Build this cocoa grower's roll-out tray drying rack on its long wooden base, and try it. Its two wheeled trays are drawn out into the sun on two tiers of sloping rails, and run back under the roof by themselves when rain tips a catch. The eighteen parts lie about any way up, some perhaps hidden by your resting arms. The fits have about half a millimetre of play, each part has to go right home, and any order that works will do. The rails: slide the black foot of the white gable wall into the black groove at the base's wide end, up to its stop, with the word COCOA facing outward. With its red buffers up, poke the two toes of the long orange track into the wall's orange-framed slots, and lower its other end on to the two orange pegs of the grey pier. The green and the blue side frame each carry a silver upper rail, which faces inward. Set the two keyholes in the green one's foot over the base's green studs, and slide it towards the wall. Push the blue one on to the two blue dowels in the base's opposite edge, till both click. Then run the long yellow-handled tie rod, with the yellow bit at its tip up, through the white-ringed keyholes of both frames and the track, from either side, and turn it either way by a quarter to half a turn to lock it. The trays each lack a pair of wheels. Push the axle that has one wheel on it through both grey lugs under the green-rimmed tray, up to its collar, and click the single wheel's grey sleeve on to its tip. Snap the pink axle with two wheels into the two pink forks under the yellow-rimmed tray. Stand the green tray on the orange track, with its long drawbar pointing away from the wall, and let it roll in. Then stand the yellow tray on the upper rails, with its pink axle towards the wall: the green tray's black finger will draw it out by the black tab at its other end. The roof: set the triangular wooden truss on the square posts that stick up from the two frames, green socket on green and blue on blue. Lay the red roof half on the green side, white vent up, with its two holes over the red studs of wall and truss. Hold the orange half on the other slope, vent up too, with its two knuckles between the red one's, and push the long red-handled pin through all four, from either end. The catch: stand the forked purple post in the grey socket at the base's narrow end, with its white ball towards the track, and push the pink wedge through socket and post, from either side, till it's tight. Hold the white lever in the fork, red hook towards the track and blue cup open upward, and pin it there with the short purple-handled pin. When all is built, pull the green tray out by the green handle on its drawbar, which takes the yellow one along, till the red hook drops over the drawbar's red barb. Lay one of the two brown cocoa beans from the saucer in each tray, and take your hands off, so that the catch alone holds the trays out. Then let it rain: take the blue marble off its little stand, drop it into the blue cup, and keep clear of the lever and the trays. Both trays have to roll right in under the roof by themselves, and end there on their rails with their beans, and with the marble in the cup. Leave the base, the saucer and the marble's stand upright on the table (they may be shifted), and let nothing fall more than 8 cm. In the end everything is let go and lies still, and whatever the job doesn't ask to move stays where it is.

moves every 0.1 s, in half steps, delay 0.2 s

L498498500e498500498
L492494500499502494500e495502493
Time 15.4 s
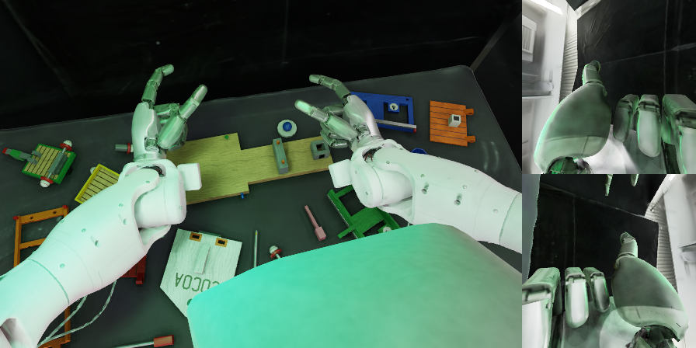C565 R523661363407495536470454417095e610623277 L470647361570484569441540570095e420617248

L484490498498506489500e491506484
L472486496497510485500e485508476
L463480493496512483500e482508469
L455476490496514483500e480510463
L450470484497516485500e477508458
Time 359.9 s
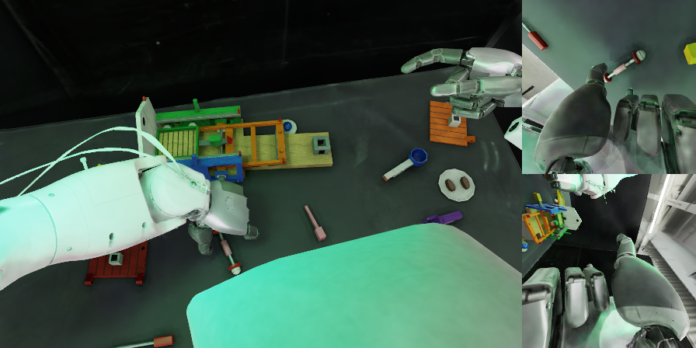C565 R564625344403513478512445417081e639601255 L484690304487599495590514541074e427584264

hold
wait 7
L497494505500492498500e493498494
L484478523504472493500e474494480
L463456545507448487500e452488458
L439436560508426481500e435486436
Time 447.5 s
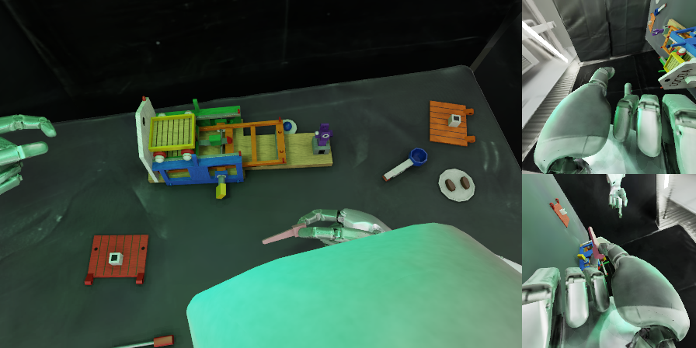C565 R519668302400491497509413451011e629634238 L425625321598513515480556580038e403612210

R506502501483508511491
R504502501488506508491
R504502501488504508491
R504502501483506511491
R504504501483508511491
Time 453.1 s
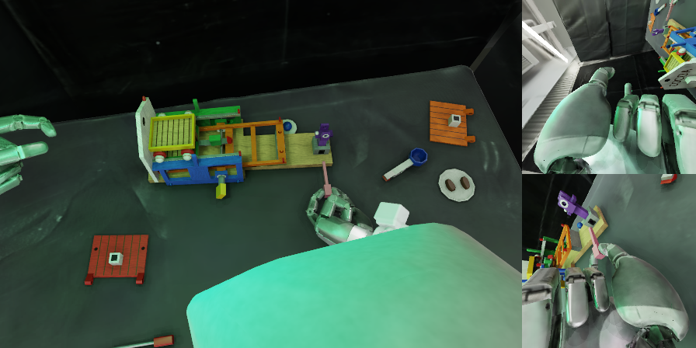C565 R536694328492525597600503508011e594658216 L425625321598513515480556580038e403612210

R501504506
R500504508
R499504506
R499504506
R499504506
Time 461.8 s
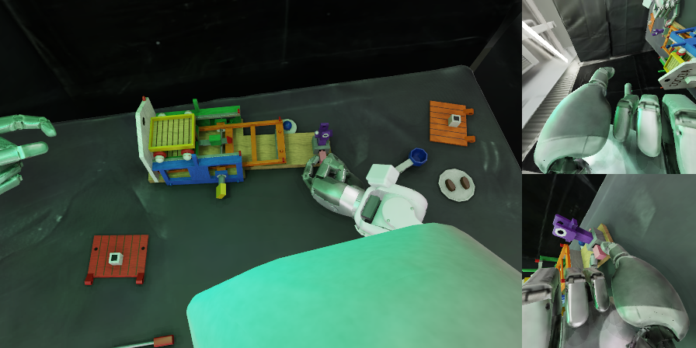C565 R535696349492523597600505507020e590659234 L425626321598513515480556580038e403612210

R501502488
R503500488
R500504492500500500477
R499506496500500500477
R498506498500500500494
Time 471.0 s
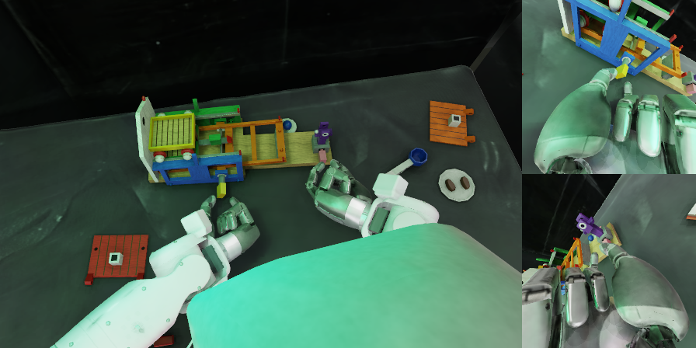C565 R535686341489517598599499511013e595658227 L482693325485524596592538505029e421636225

R502482500508494494508
R502476502511490488508
R502472502513488487500e537486519
R502478502510492490500e533486516
R503478503513490487505
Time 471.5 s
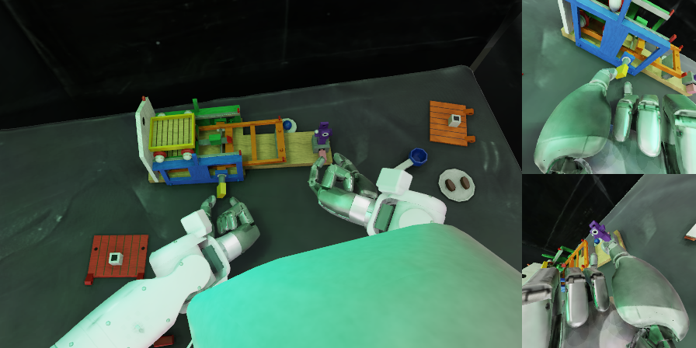C565 R535681341484512598598492517019e598657228 L482693325485524596592538505029e421636225

R503474503516486483505
R503478503514488485500
R503478505516488483508
R501474504521484480508
R502484502513488487505e532478522
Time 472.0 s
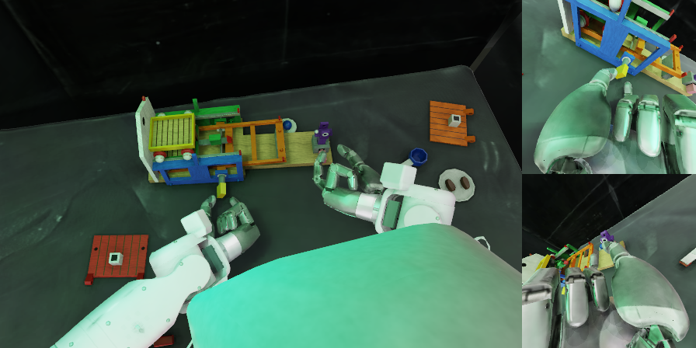C565 R536675342475502597594476525025e606653233 L482693325485524596592538505029e421636225

R503486503513488487505e533476524
R505478505519484480505
R505476505522482476507
R503478505522480476505
R503480505523480479506
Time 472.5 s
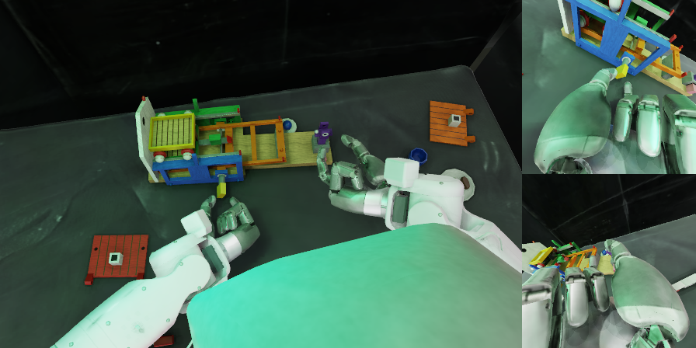C565 R537669342461491592584456532035e614647238 L482693325485524596592538505029e421636225

R505482505523482479505
R505484505522482476507
R503484505522480476505
R503484505524480477506
R505486505524482477505
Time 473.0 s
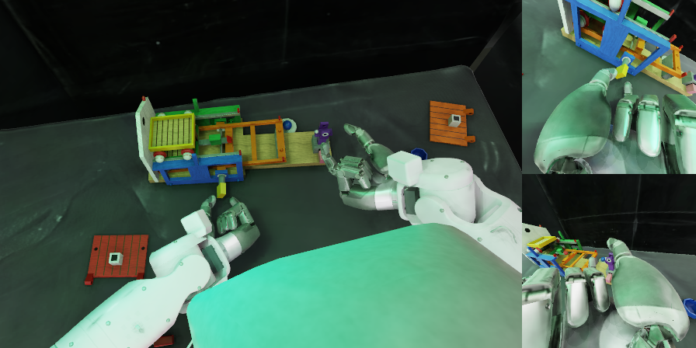C565 R537665344442484580566433534044e621640245 L482693325485524596592538505029e421636225

R505488507521482478506
R503488507521482478500
R503488505524482477506
R503488505524480477505
R505490505521480478506e515462526
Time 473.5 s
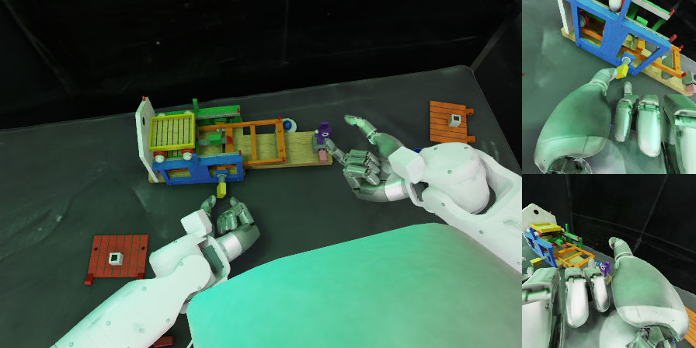C565 R538661345424483563541413526053e626632252 L482693325485524596592538505029e421636225

R505490505521482478500e515462526
R505490507524482477506
R503492505524480477500
R503494505522480476505
R503494505521482478500
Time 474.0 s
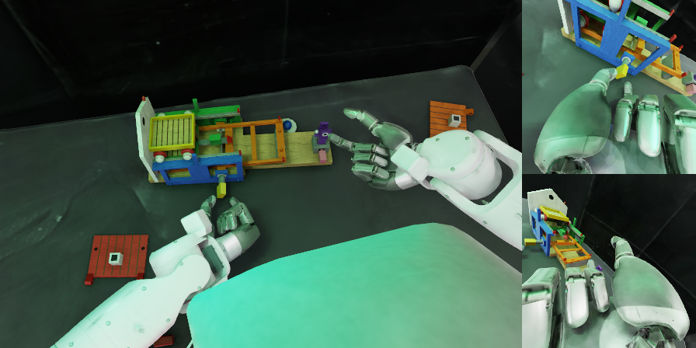C565 R539659346412488547520403513061e628624257 L482693325485524596592538505029e421636225

R503494505521482478505e505466522
R503498505522480476500e507462524
R505494507515490487500
hold
hold
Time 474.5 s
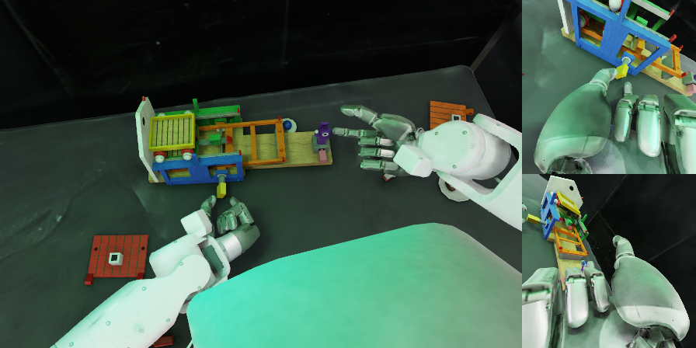C565 R539658348405499530499400495067e629618261 L482693325485524596592538505029e421636225

hold
hold
R502500500509492490500
R502500502519482480500
R503498507522480476507
R503500507521482478507
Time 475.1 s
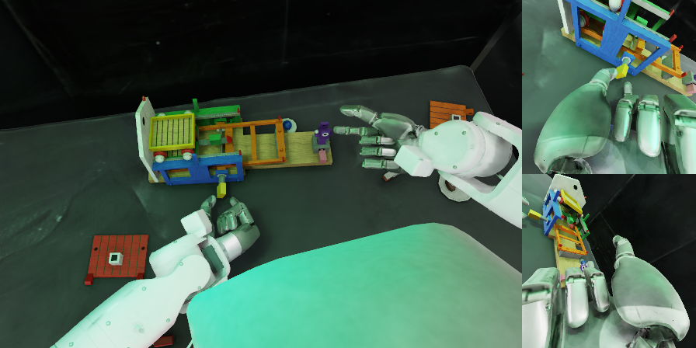C565 R540658348403503526494401490067e629617262 L482693325485524596592538505029e421636225

R501500504523482479506e500470518
R501500504524480477500e499466520
R504496509524482477500
R503502505521482478500
R501504504521480478500
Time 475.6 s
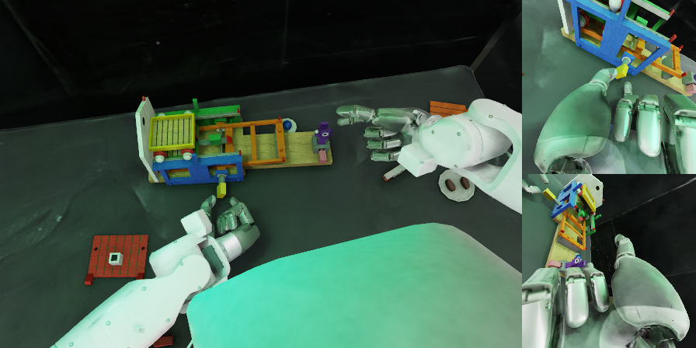C565 R540658349403520511477409466075e629612266 L482693325485524596592538505029e421636225

R501506504522480476500
R499506504522482476500e496476516
R501506504523482479500e496472518
R503504507523480479500
R501508506522480476500
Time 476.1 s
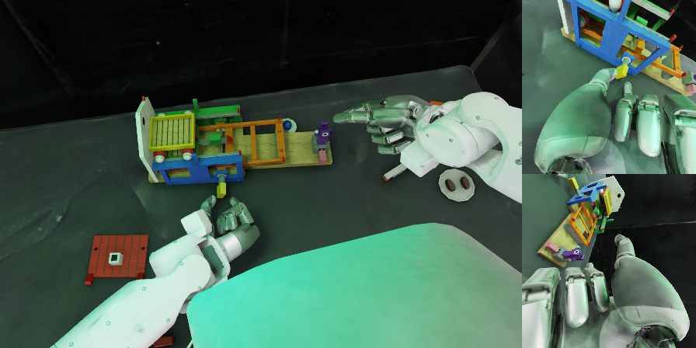C565 R541660350408540500467424444075e627608269 L482693325485524596592538505029e421636225

R499510506524480477500
R501510504523482479500
R501512504521482478500
R499514504522480476500e493482515
R499516504522480476500e491482514
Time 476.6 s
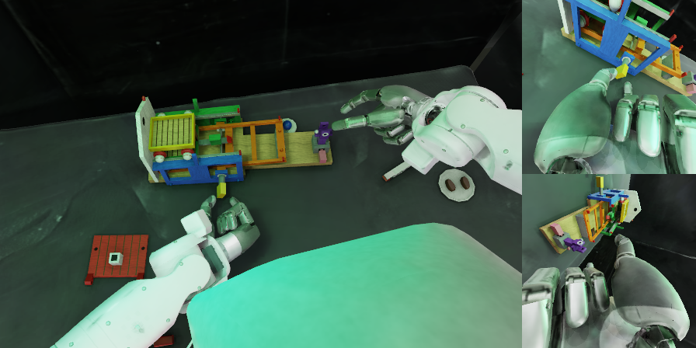C565 R542663352420559495465446424075e626605272 L482693325485524596592538505029e421636225

R501514506523482479500
R501520504523482479500
R501522504523480479500
R501524506521482478500
R501526504519484478500
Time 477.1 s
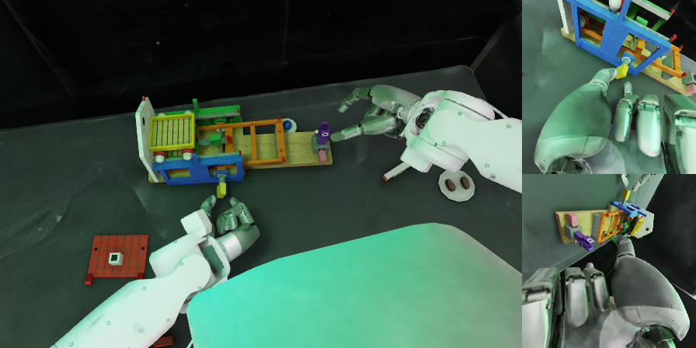C565 R542668353435576496471471409075e624603274 L482693325485524596592538505029e421636225

R500516502513488487500
R499518504510490490500
R499524504513490489500
R500526502513488487500
R500518502510492490500
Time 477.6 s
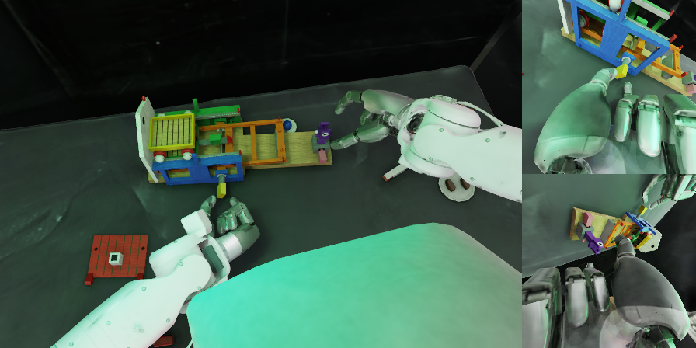C565 R542673354448585501480489403075e622604276 L482693325485524596592538505029e421636225

R498518502507494495500
R500522500505496495500
R500522500503496495500e490498510
R500518502503496495500e490496510
R497512503505496497500
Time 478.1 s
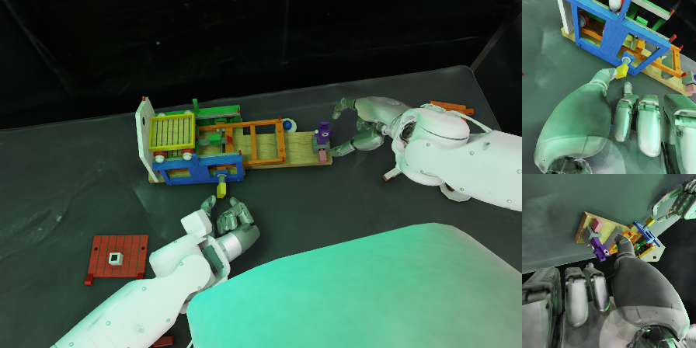C565 R542679354454589504485497401075e620605278 L482693325485524596592538505029e421636225

R498514502505498497500
R500514500503498497500
R500512500503498497500
R498510500
R498510500
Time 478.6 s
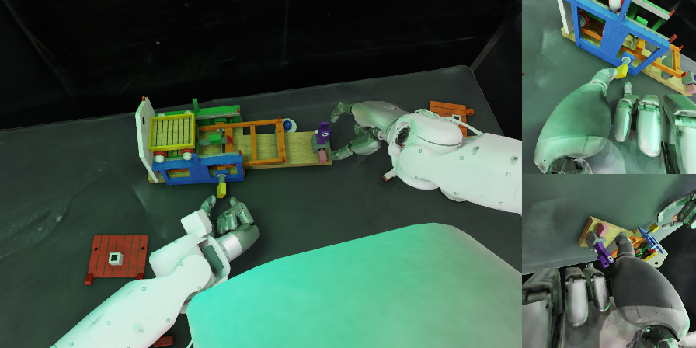C565 R542683354457590506488501401075e618605279 L482693325485524596592538505029e421636225

R498508502
R498508500
R498508500
R498508500
R498506502
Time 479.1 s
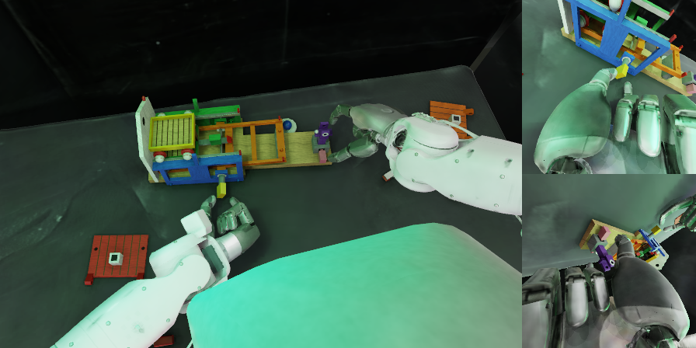C565 R542685354458590506488501401075e617606279 L482693325485524596592538505029e421636225

R498506502502498500500
R498506500
R498508500
R498508500
R496508499
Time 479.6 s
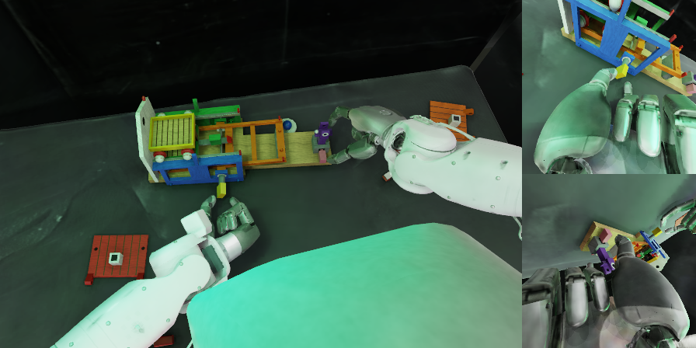C565 R542687355458590507489502401075e617607280 L482693325485524596592538505029e421636225

R498506502
R498506502
R498504500
hold
hold
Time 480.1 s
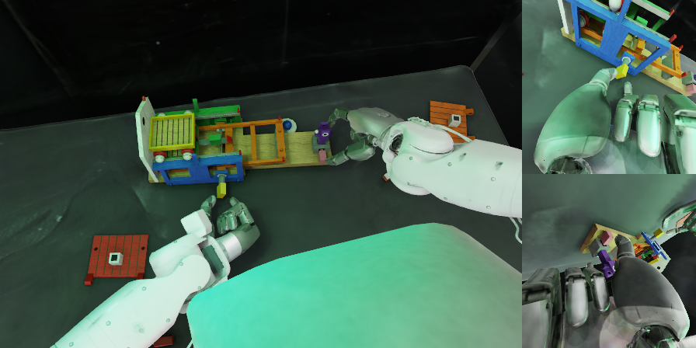C565 R542689355458590507489502401075e615608280 L482693325485524596592538505029e421636226

hold
R498506500 L501502506
R496514499 L499504512
R494516501 L499502514
R494512501 L499502512
R496510499 L499502512
R496510499 L499500512
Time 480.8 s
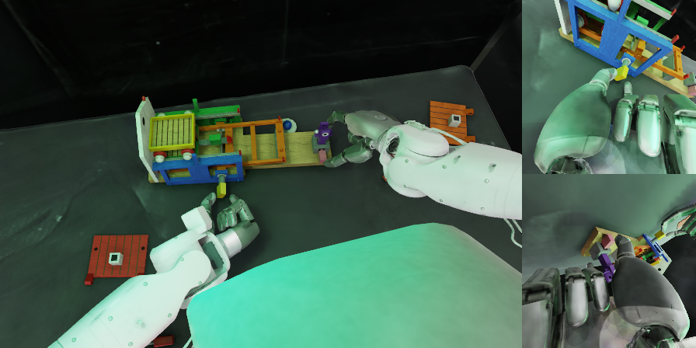C565 R541692355458590507489502401075e614609281 L482694327485524596592538505029e422636227

R496510499 L500500510
R496510499 L500500508
R498508500 L500502508
R498506500500498498500 L499500506
R498506502 L499500506
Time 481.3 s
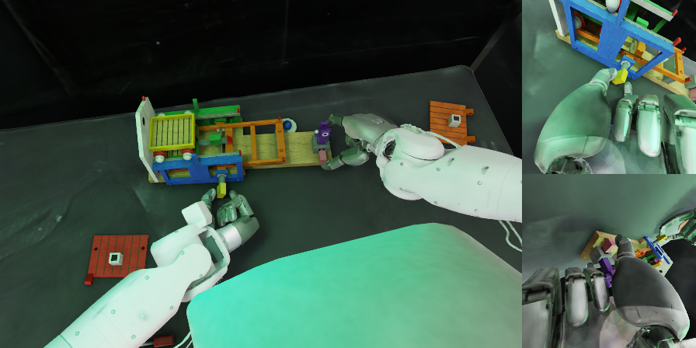C565 R540694354458590507489502401075e613611281 L482695329485524596592538505029e423636228

R496506499 L498500508
R496508499 L500500508
R498508500 L501502506
R498506500 L501502506
R498504500 L499500506
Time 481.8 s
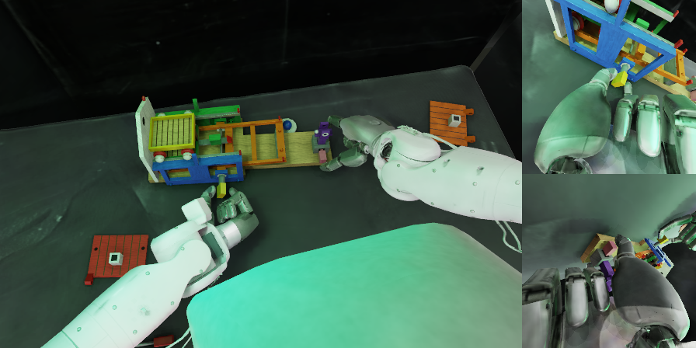C565 R539696354458591507490502401075e612611282 L482695331485524596592538505029e423637229

R498500502498500500486 L499502504500500500486
R498496502498500500486 L500504502500500500486
R495494503500500500494 L500506502500502500495e498494508
R496496501 L498506502e496494507
R498498502500500500479 L498502502502500500487
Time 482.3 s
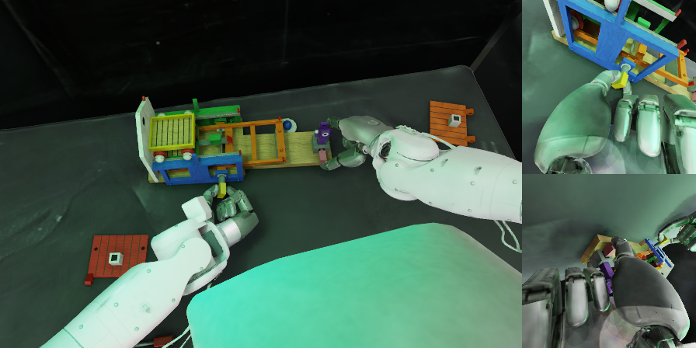C565 R539696355459591506490502401062e611612282 L482696332485524596592538505013e424637230

R500498502500500500479 L500500500500498500487
R500498500500500500488 L500498500500500500491
R500500500500500500488 L500500500500500500491
R500500502500500500488 L500500502500500500492
hold
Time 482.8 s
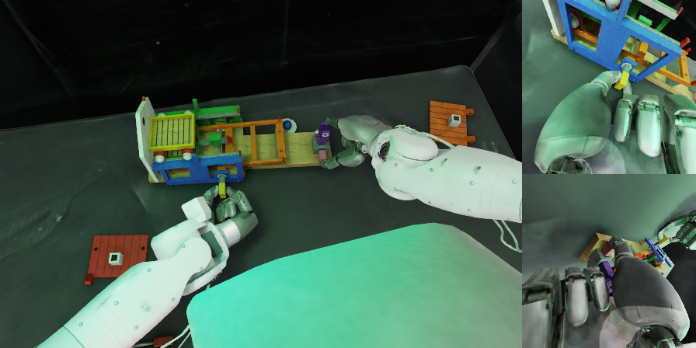C565 R539696355459591506490502401056e611612282 L481697332485524596592538505011e424636230

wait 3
R500500498 L500500498
R501500496
R504500493 L501500494
R504498491500502502490 L502500492
R505498487 L504500491500502500492
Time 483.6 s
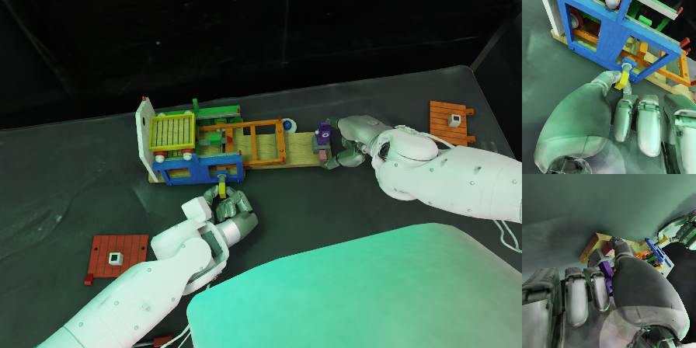C565 R539696354459591506490502401056e611612282 L481696331485524596592538505011e424636230

R507500485 L505500489
R508500481502504500490 L507500485500504500492
R509500478 L508500481500506500492
R512500476500504500490 L509500479
R512498474 L511500480500504500492
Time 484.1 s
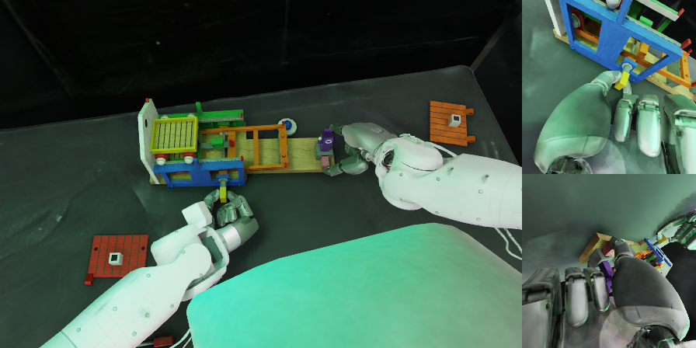C565 R540696350458591507487501401056e614611280 L482696329487524596592538503011e423636229

R509500478500504500490 L510500482500504500492
R509500479 L508500483500504500492
R510500476502504500490 L508500481500506500492
R512500474502504498490 L511500480
R507500485 L507500485
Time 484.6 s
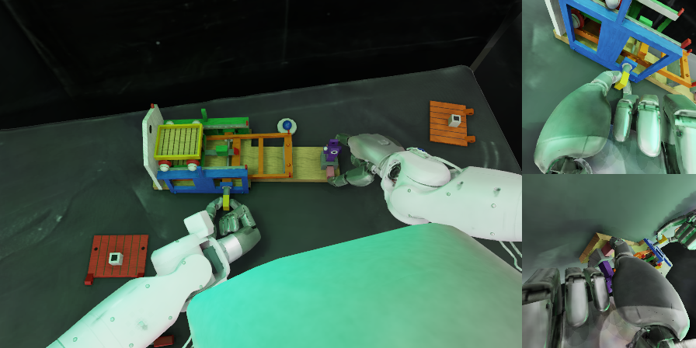C565 R543696344458591508484501401055e618610277 L484696324490524596592539500011e421635227

R508498483500502500490 L507500485500504498492
R509498478500504500490 L508500481
R510500474500504500490 L511500480500504500492
R508500483 L507500485
R508500483500504500490 L507500485500504500492
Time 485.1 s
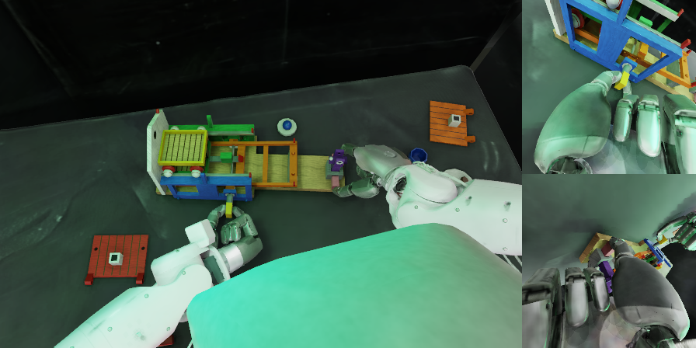C565 R545696338459591509482502402055e622609274 L486696320493524597592538497011e420635225

R509500478 L508500481500506500492
R509500478502504500490 L510500482
R508500481 L508500483
R508500483500504500490 L507500485500504498492
R508500483 L507500485
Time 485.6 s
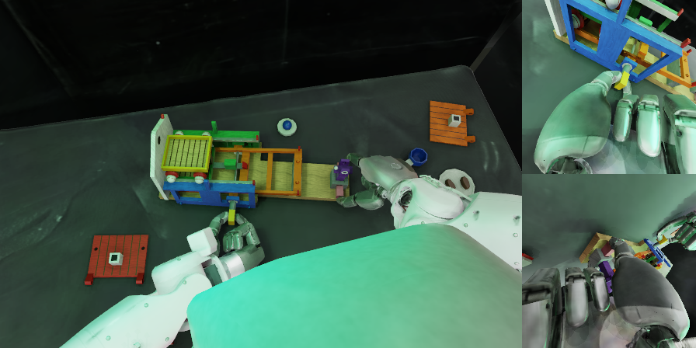C565 R547696332459591511479502402055e624609272 L487696316495524597592539495011e419634224

R507500485e504490499 L507500487
R507500487500502500490e504490501 L507500487500504500492
R505498487 L507500489
R504500491500502500490 L506500491
R504500493 L504500493
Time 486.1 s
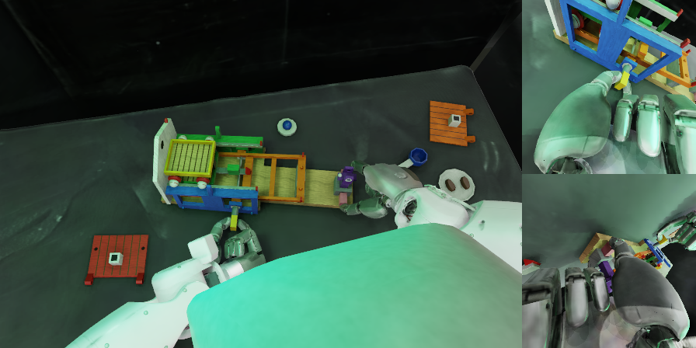C565 R548696328460591511477502403055e626607271 L488696314498524597592538493010e418633222

R504500491502502500490 L504500493
R504500491 L504500491500502500492
R504500493 L504500493
R504498493500502500490 L506500493
R504498493 L506500493500502500492
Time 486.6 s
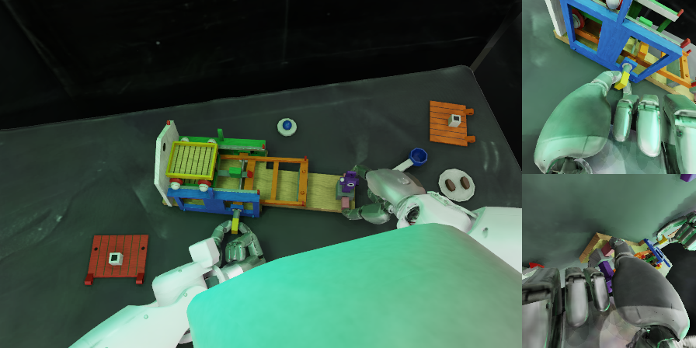C565 R549696326460591512476502403055e627607270 L489696312498524597592538492010e417633222

R503500495 L504500493
R501500494 L503500495
R501500494e499492506 L504500493500502498492
R503500495500502500490e499490506 L504500493
R503498495 L504500493
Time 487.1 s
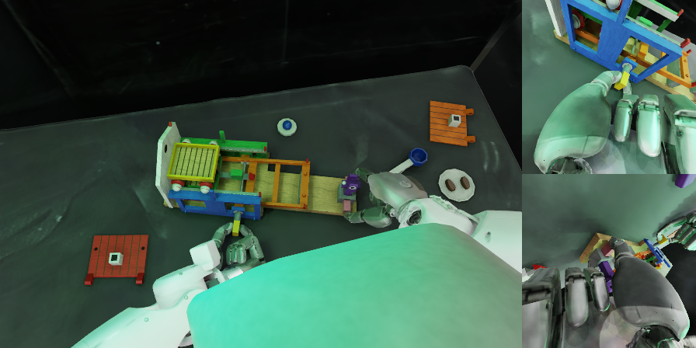C565 R550696324460591512475502403055e628607269 L489696311499524597592538491010e417633221

R504500493 L504500493498502500492
R503500495 L504500493
R501500494 L503500495
R501500494500502500490 L503500495
L503500497
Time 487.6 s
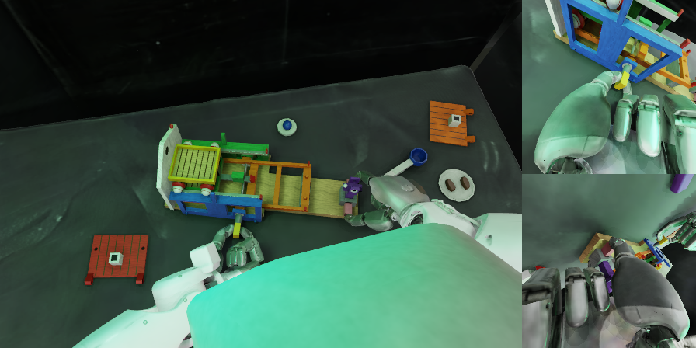C565 R550696323460591512474502403055e628606270 L490696310500524597592538490010e417633221

L503500497
L503500497
L503500497
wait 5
R500500500500500500514 L502500500500502500514
R500500500500500500507 L502500500500500500506
R500502498500500500515 L502496498500500500516
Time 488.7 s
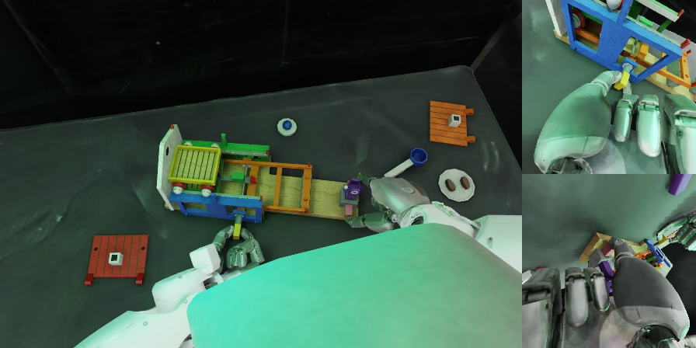C565 R550696322460591512474502404055e628606269 L490696309500524597592538490010e417633221

R501504496500500500511 L498494500500498500512
R503504497500500500507 L498494500500498500507
R502504498 L498496500
hold
L496500501
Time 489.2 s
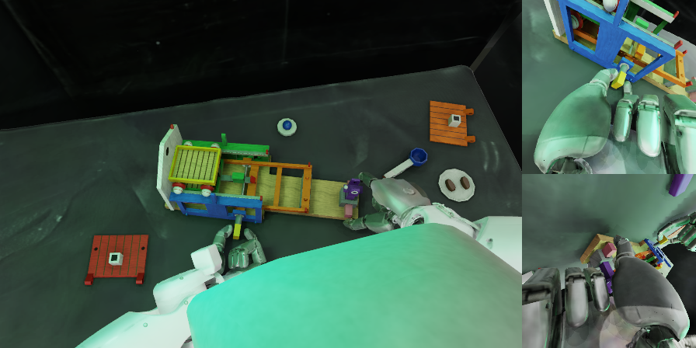C565 R551696322460591513473502404069e628606269 L491695309501524597592537490025e416633220

L496502501
hold
hold
hold
hold
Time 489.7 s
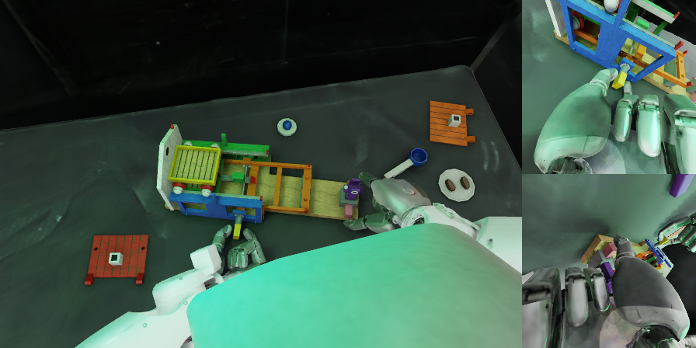C565 R551696322460591513473502404069e628606269 L490695309500524597592538490025e416632220

L501490494
L505482487
L506480483
L506478483
L504478482
L504480482
L502478490
